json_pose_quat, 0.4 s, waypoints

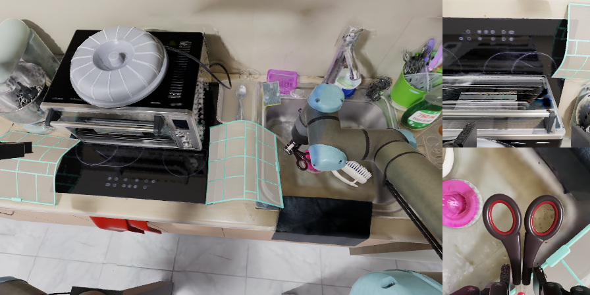R 563 -218 233, 3 4 -100, -74 67 0, 24. L 373 452 573, 48 2 -88, 0 100 2, 87. Camera 185 -32 1038, 41 7 -91, 8 -100 -4
{"right": {"position": [0.563, -0.218, 0.233], "rotation": [0.023, -0.404, 0.914, 0.012], "gripper": 0.024}, "left": {"position": [0.373, 0.452, 0.573], "rotation": [0.248, 0.001, 0.969, 0.011], "gripper": 0.087}}

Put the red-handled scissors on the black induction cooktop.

{"right": {"position": [0.504, -0.111, 0.288], "rotation": [0.023, -0.225, 0.974, 0.008], "gripper": 0.000}}
